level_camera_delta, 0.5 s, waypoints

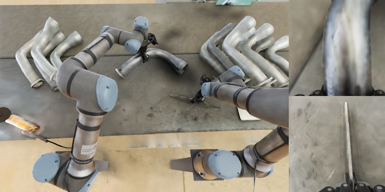R 332 948 384, -58 78 -24, 33 50 80, 6. L -5 911 691, 0 100 0, 59 0 -81, 58. Camera 970, 1 91 40, 100 -2 0

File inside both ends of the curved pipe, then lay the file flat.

R513467508499502500540 L500457501500500500530
